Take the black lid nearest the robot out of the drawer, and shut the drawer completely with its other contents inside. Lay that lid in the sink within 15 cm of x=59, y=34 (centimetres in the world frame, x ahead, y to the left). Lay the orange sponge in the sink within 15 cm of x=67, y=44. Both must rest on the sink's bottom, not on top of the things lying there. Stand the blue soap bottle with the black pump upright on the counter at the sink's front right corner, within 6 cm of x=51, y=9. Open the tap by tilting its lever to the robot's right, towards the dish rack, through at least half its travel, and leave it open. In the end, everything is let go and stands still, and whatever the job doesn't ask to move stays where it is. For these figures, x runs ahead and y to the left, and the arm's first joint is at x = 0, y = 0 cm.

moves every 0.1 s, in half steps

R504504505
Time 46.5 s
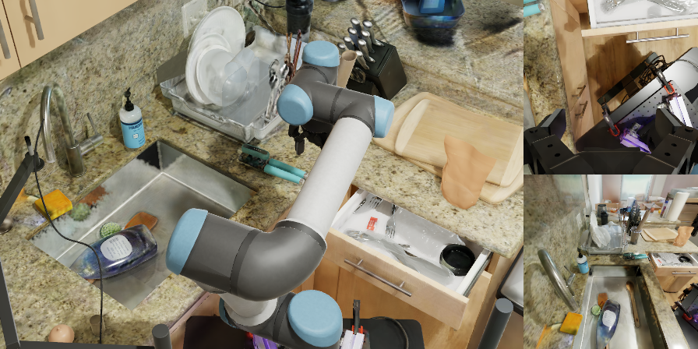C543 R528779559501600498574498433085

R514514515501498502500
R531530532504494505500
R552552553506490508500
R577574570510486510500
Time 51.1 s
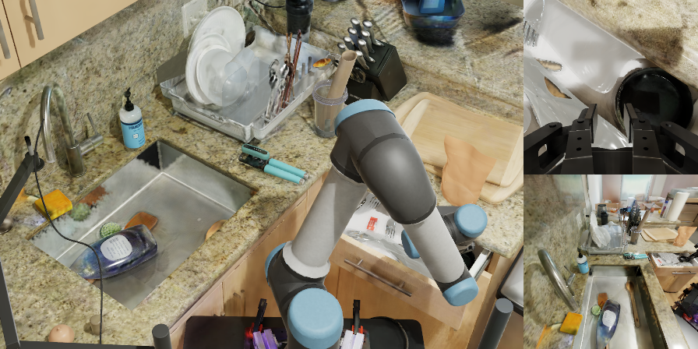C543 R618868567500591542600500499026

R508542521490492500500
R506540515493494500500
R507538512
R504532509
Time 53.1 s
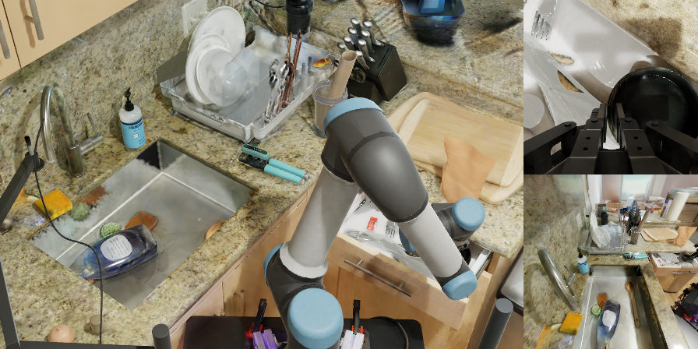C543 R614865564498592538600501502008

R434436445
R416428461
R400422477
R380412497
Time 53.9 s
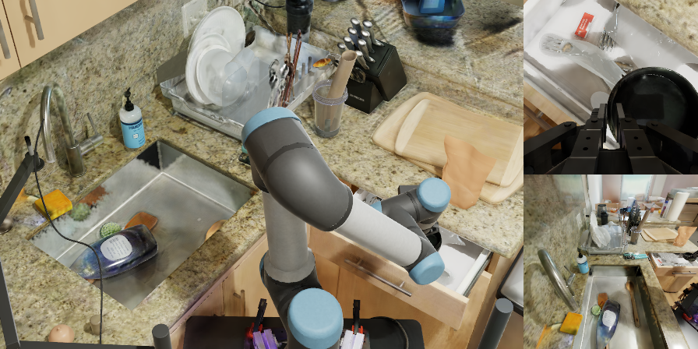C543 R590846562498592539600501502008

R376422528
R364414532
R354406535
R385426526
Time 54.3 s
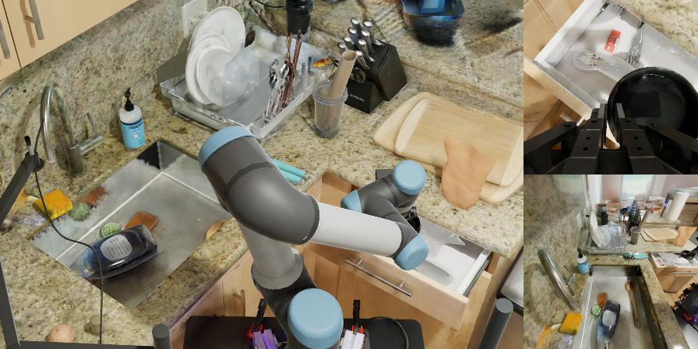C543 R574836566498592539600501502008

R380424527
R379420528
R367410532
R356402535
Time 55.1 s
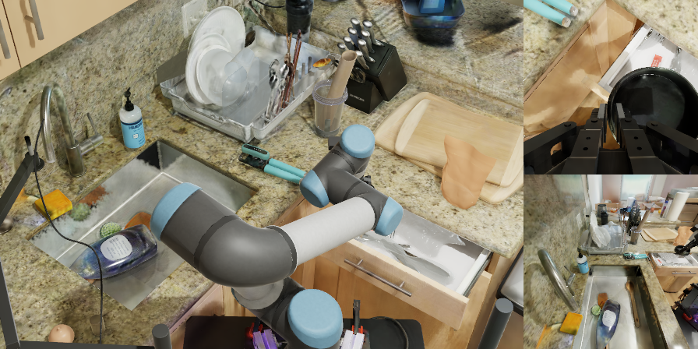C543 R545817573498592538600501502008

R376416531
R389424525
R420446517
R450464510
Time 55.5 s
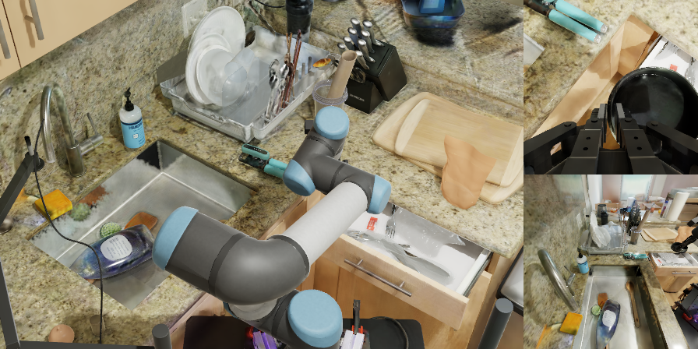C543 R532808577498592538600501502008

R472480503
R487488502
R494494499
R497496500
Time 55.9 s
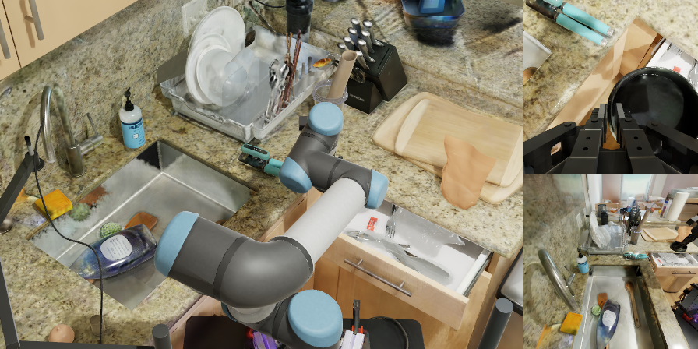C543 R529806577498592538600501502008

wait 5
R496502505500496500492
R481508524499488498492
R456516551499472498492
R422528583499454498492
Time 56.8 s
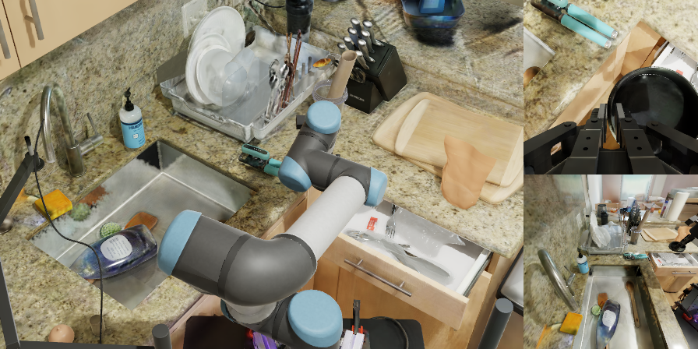C543 R527806580497592538600501507008

R384546612499436498492
R341566634500420500492
R296592645500408500492
R328578614500426500492
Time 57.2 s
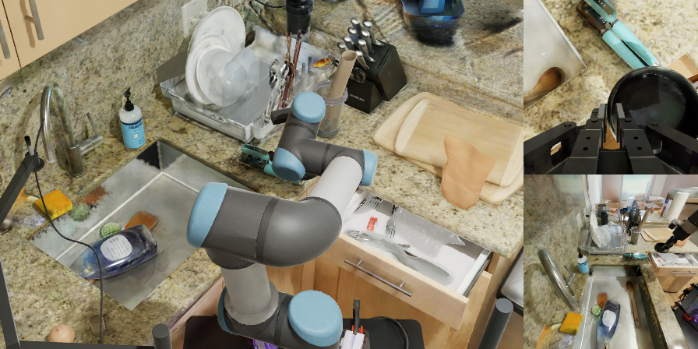C543 R511813594486593535593500536008

R297600606500420500492
R268620594500416500492
R310600570500434500492
R279622558500426500492
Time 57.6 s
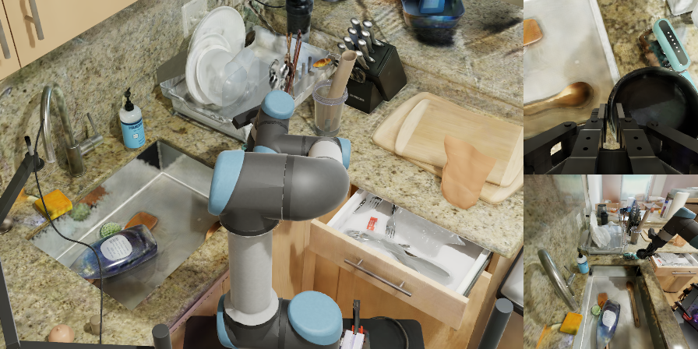C543 R487825606476593529577500564008

R260638537501424502492
R308614524501440502492
R293626507501438502492
R302626493501440502492
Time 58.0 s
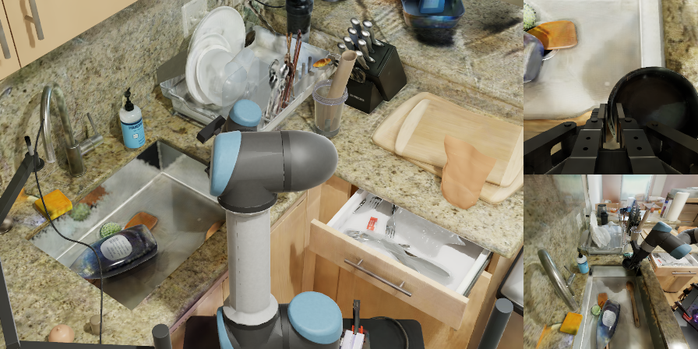C543 R462839610469592522557500582008

R312622483501444502492
R347602479501454502492
R394572482500468500492
R436546488498482501492
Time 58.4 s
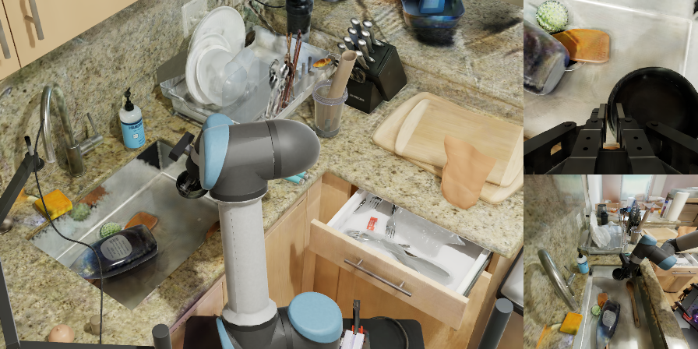C543 R444850608465592516541500591008

R467526492498490501492
R483514498
R492508499
R494506499
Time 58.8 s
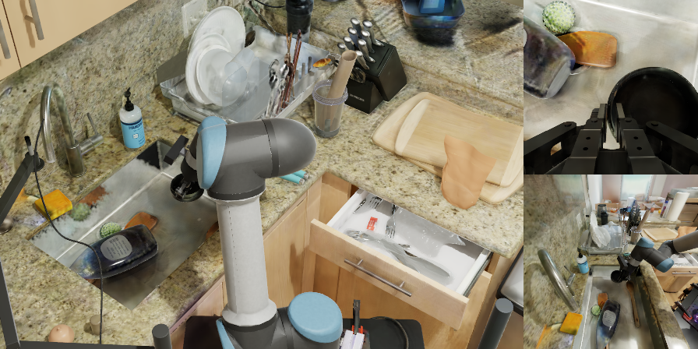C543 R440853607464592514537500593008

R497504500
hold
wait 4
R502512499
R502522499
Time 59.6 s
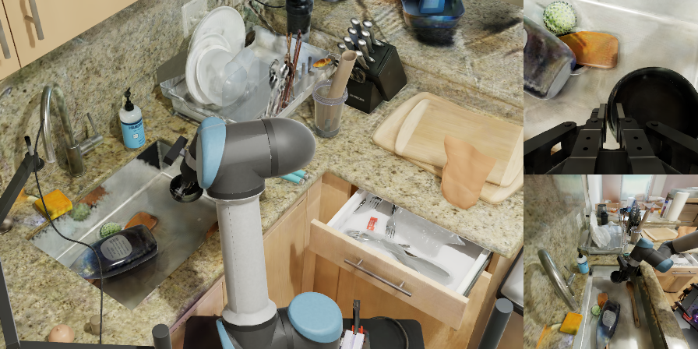C543 R440854607463592514537500593008

R502534499
R502542499
R502548499
R502550499
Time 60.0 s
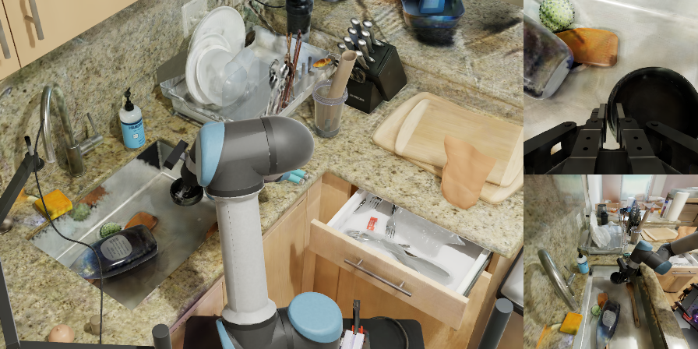C543 R439858608463592514537500593008

R503552498
R503552498
R503552498
R503552498
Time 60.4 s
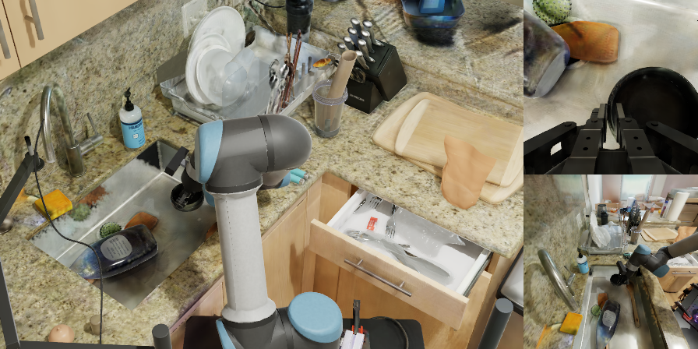C543 R439864608463592514537500593008

R503552498
R503552498
R503552498
R503552498
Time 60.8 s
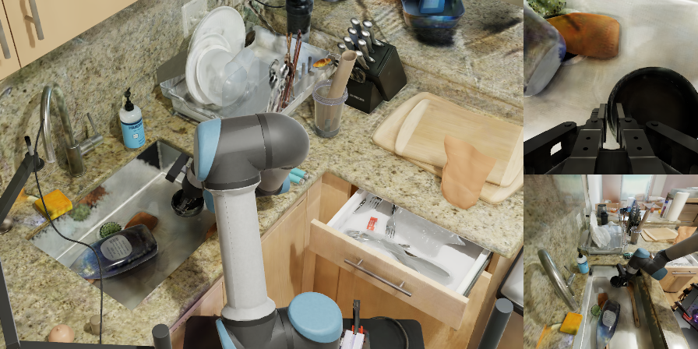C543 R439870608463592514537500593008

R503552498
R503552498
R503552498
R503550498
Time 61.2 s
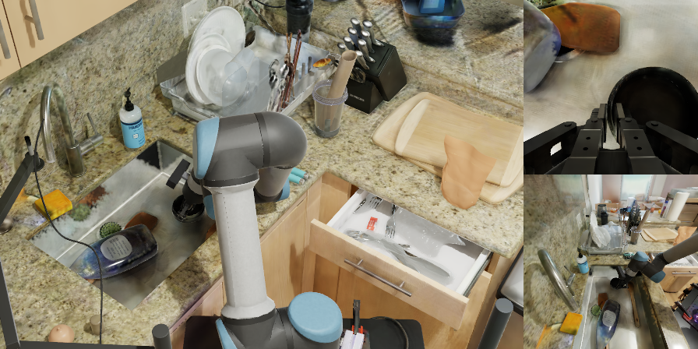C543 R439876608463592514537500593008

R503546498
R503540498
R503532498
R503526498
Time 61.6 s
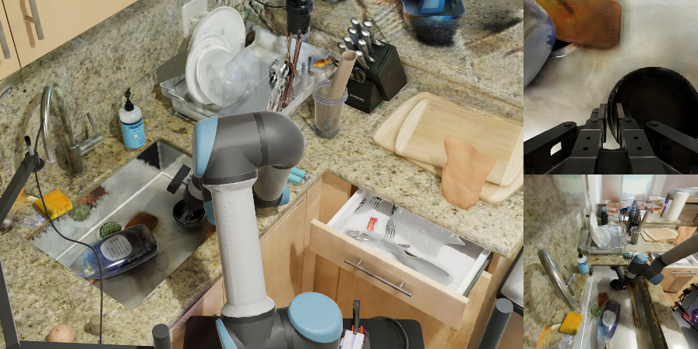C543 R439880608463592514537500593008

R503518498502502499540
R503510498502502499540
R503496498502502499540
R502482496499500498540
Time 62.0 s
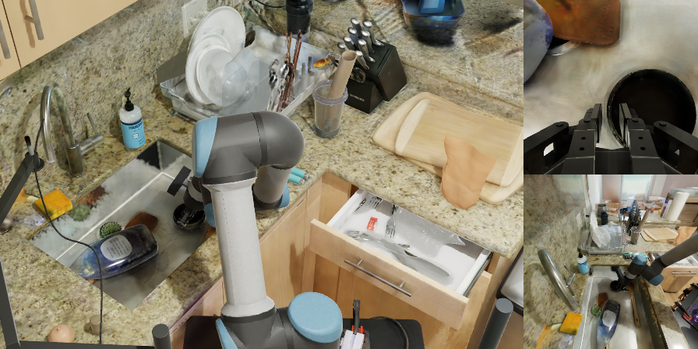C543 R440881608464592515537499593026

R498452494499500498540
R491422492499500498540
R469392486500500500538
R447372480500500500537
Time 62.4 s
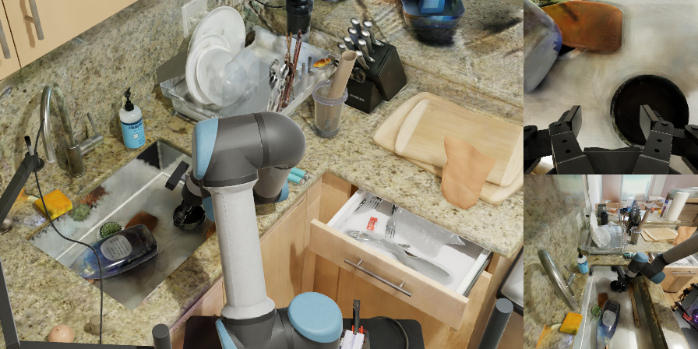C543 R438874607464592514537500593063

R440376477500500500528
R439388478500500500515
R455418484
R470446490
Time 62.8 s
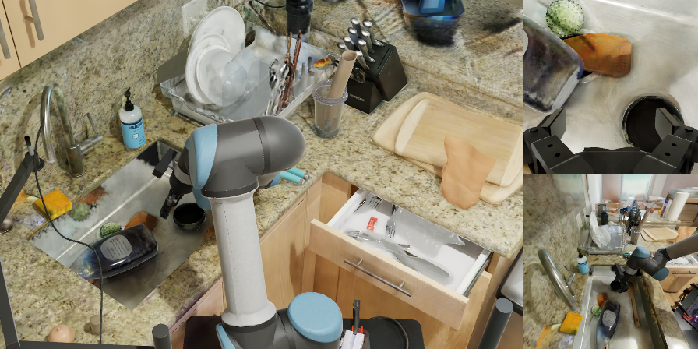C543 R432861604464592514537500593085

R484468495
R493482498
R496488498
R499492498
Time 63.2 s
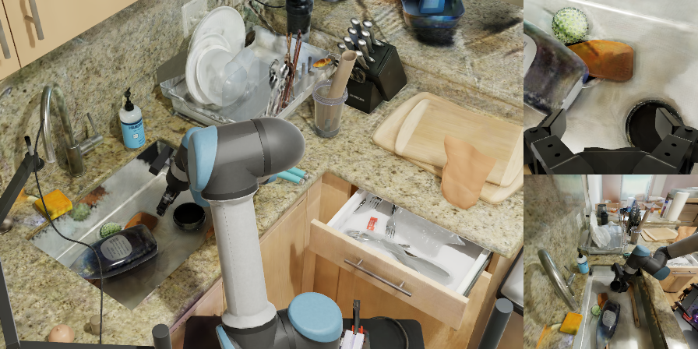C543 R430859604464592514537500593085

R500494500
R500496500
hold
hold
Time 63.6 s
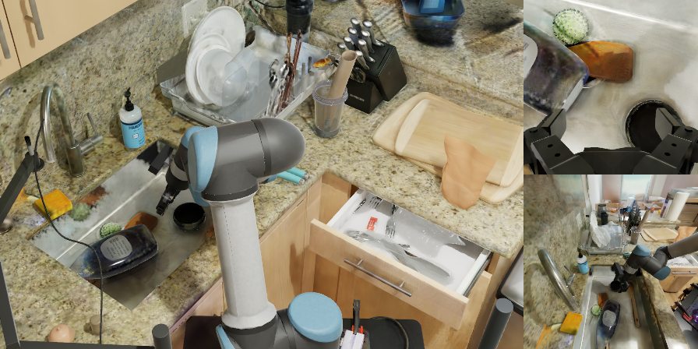C543 R430858604464592514537500593085

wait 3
R496502501502502499500
R477500502504504499500
R448498501510510500500
R414494499514516502500
R379490495519522506500
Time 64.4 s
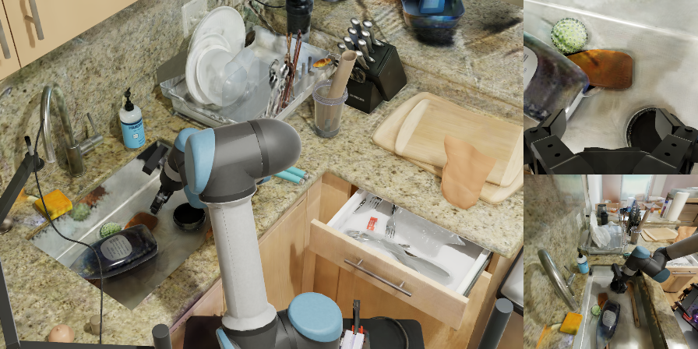C543 R425857604465592519540497591085

R348484487524528509500
R318476474528534517500
R299468458528538524500
R287460439530540533500
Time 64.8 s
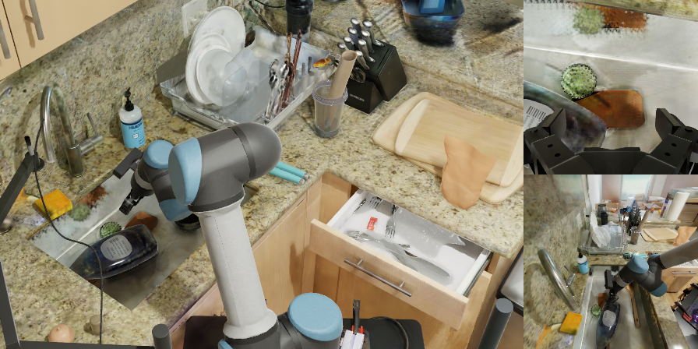C543 R405854602463587534552489585085

R285454423527540540500
R292452408525538546500
R309450401520534547500
R333454400516528548500
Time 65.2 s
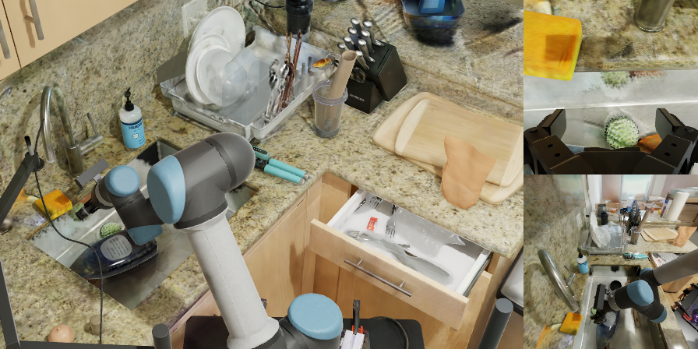C543 R380848592456575549567491574085

R363462407511522542500
R401472427507516532500
R437484449504510522500
R464494469502506513500
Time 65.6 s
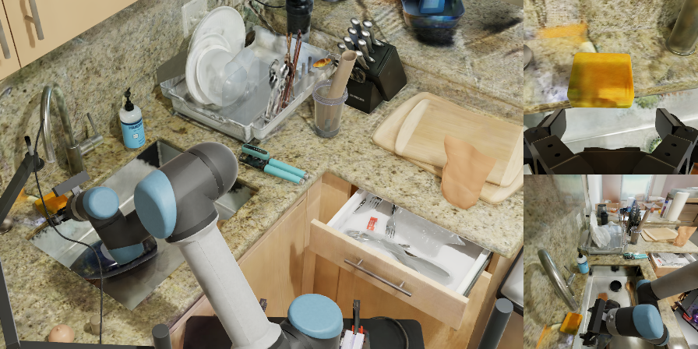C543 R366843583449566556573499568085

R482500486500504507500
R492504493
R496506498
R499508498
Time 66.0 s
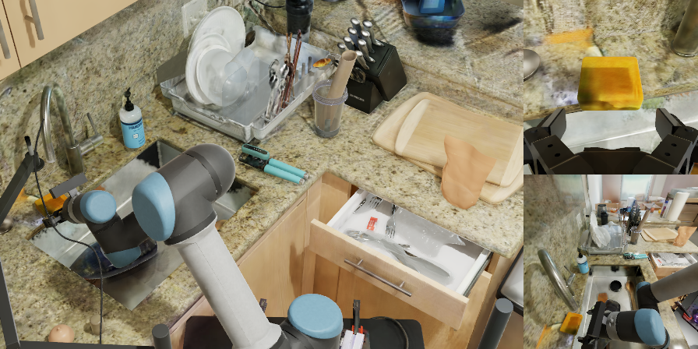C543 R365843582448564557574500567085

R499508498
R500506500
R500504500
hold
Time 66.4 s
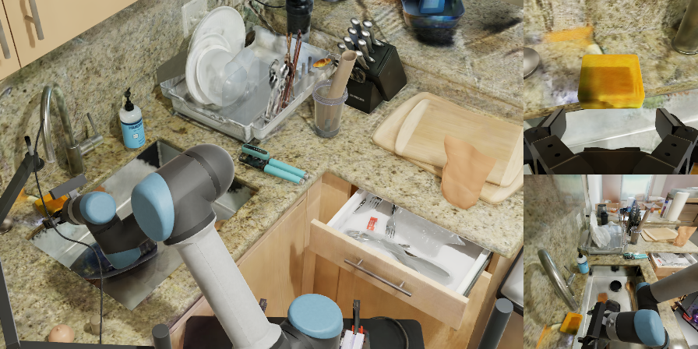C543 R364844581448564557574500567085

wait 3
R493500508
R486504515
R480506523
R476508528
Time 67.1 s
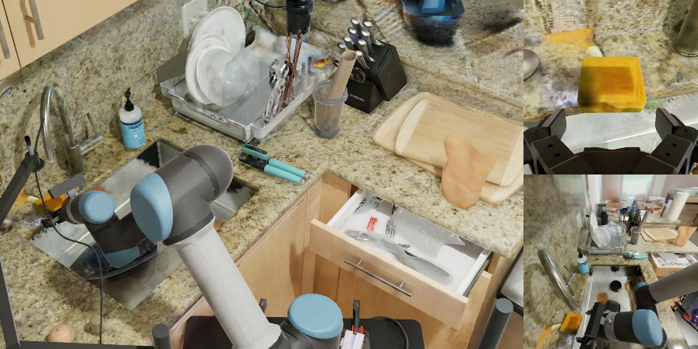C543 R363844583448564557574500567085

R474510532
R474510535
R474512535499498498500
R474512535
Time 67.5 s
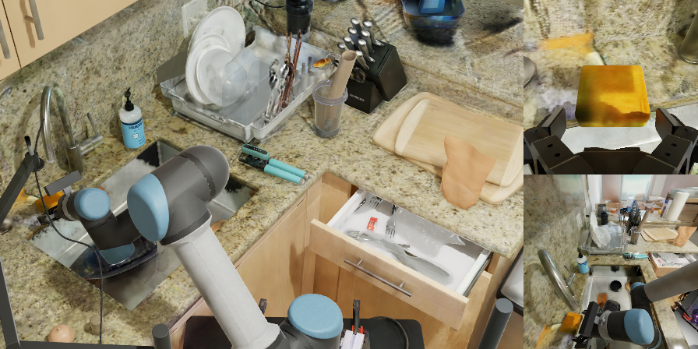C543 R360845586448564556574500568085

R474512535
R474512535
R472512536
R472510536
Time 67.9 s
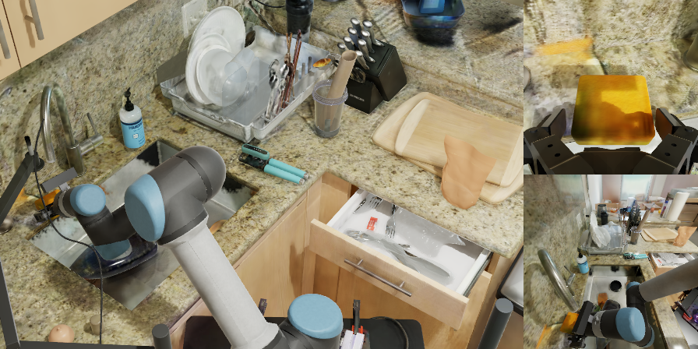C543 R356846590448565556573500568085

R475510534
R477508532
R482506526
R487506520
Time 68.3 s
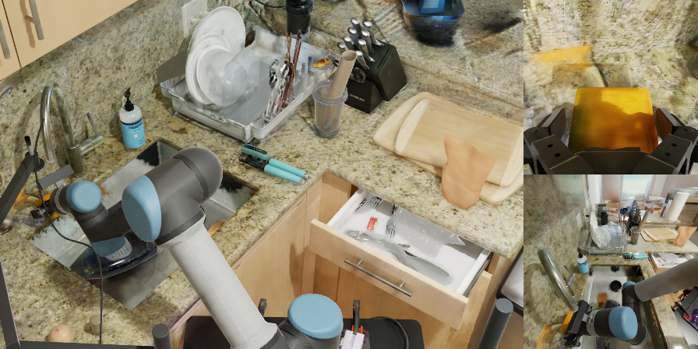C543 R353847594448565556573500568085

R494504515
R497502510
R500502507
R501502504
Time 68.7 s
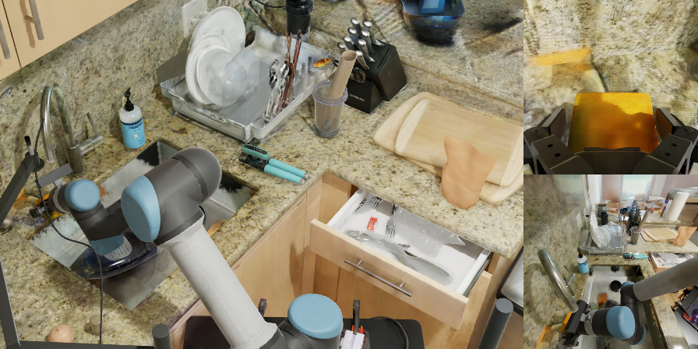C543 R352847595448565556573500568085

R501502504500500500460
R502502503500500500460
R502500503500500500460
hold
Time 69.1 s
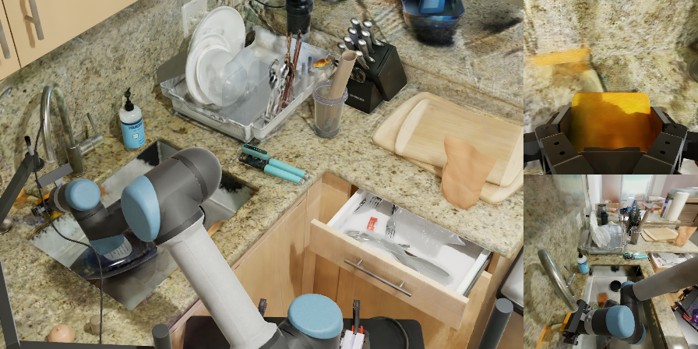C543 R352847595448565556573500568068

R503492498500500500460
R504484495500500500460
R509474488500500500460
R514464482500500500460
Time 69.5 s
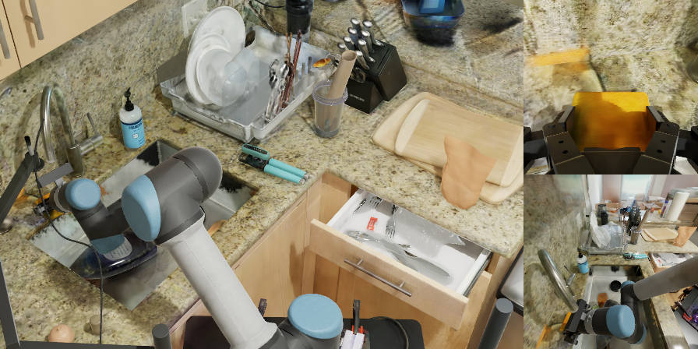C543 R353846595448565556573500568063

R522466476
R526472471
R531474472
R535474474
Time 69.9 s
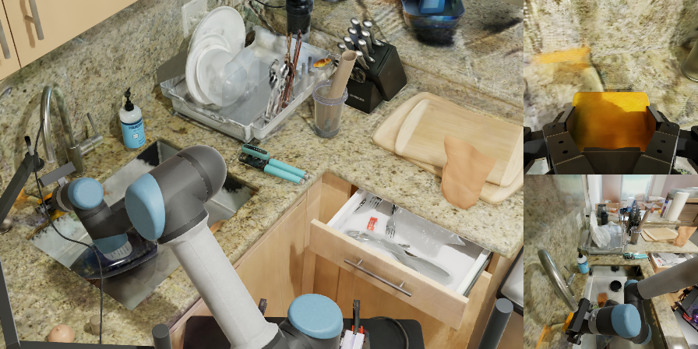C543 R356844592448565555573500568063

R538470477
R540468480
R558454481
R577442480
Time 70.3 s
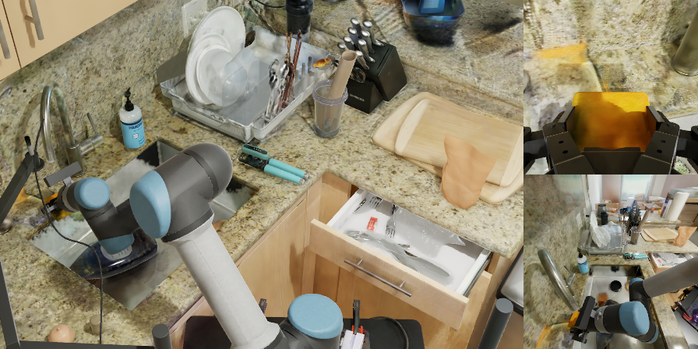C543 R361841590448565555573500568063

R596430478
R608420477
R603424478
R594430479
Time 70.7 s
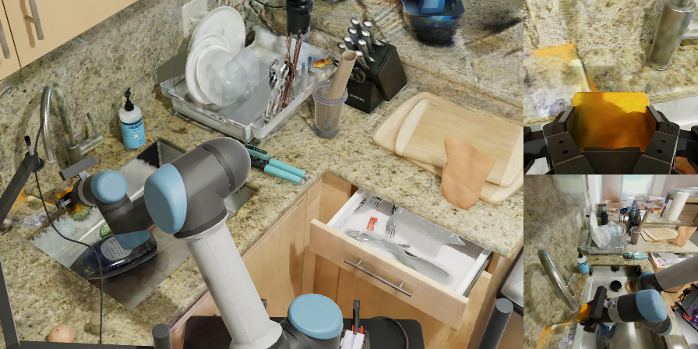C543 R373833588448565555573500568063

R568448484
R544464489
R525476494
R512486496
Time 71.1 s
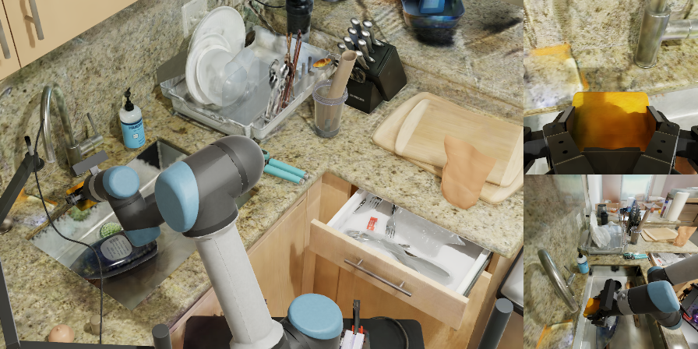C543 R379828586448565556573500568063

R505490496
R500496497
hold
R496502501
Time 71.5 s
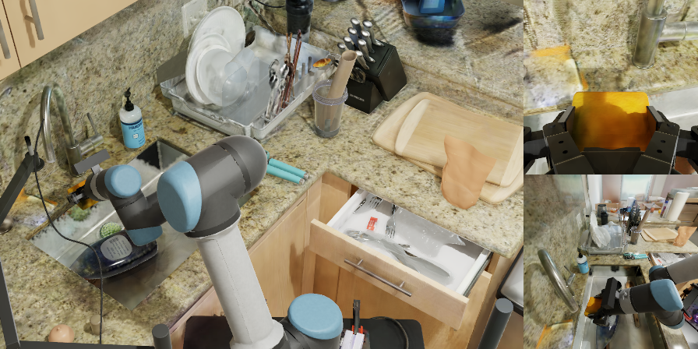C543 R380827586448565556573500568063

R496504501
R496504501
R496504501
R497504500
R497504500
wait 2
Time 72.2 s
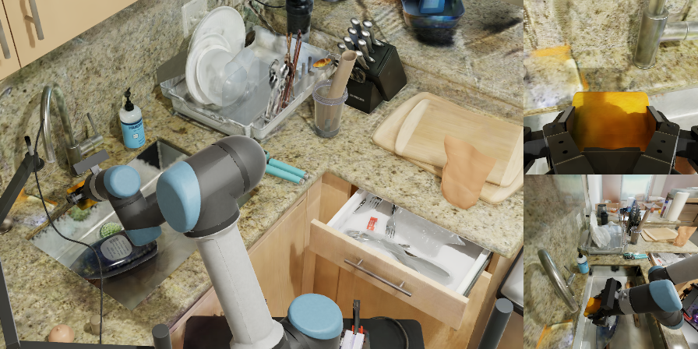C543 R380828586448565556573500568063

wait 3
R512518533497510500490
R547570612490538497490
R604644712482574493490
R598636699482570493490
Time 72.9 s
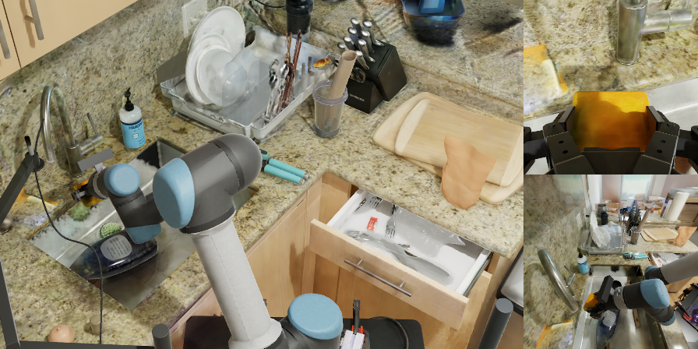C543 R384835597456567560581501558063

R583610658486556495490
R630650697485576494490
R605618651489560496490
R665672701486584495490
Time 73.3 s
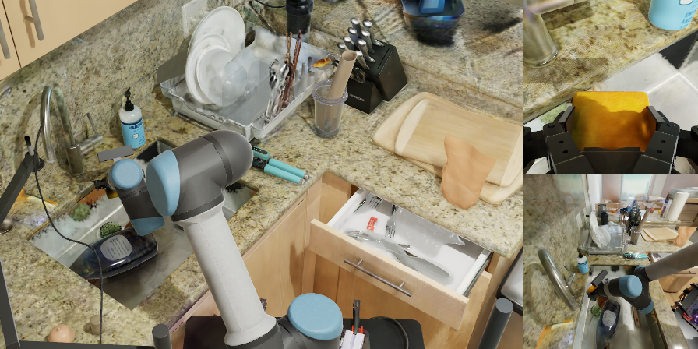C543 R396851619476572565594502533063

R636638655489566496490
R669662666491576494490
R631622622494558495490
R622610603496552495490
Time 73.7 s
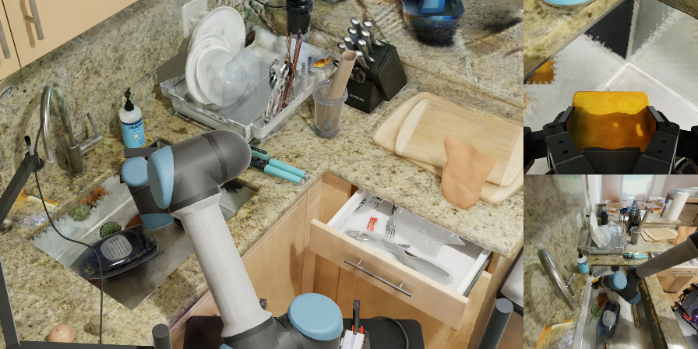C543 R412866636494575566600501507063

R586576568498536497490
R557548543499522498490
R535528524499512498490
R520514513499506498490
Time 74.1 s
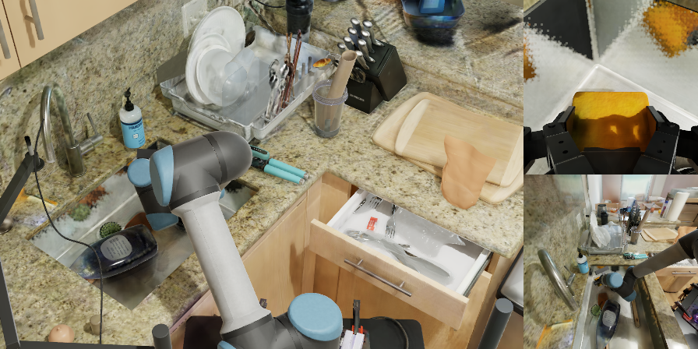C543 R421875644504575566600500493063

R512508506
R508504504
R505504504
R504502502
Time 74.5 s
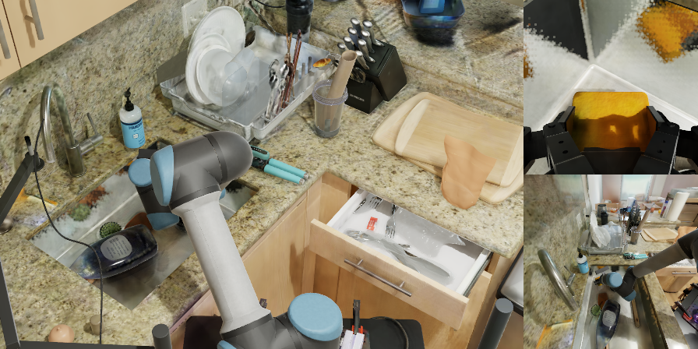C543 R422876644506575566600500492063

hold
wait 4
R499508498
R499518498
R498528497
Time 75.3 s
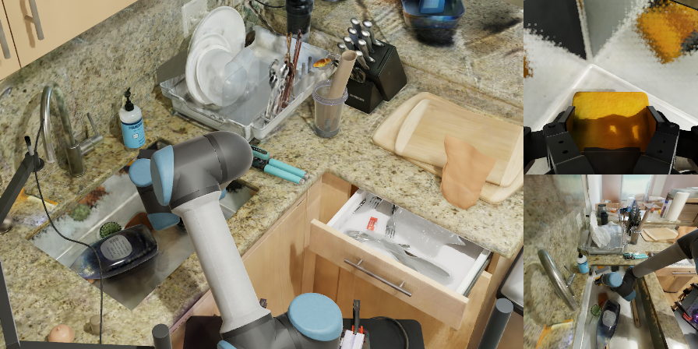C543 R423877645506575566600499492063

R496536498
R496538498500500503490
R497536500
R496532498
